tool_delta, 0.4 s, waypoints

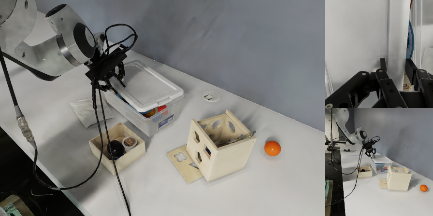R -168 532 752, 35 91 22, -73 42 -54, 34. Camera 661, 0 64 76, 100 1 0

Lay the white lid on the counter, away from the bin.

R501499502500499501501
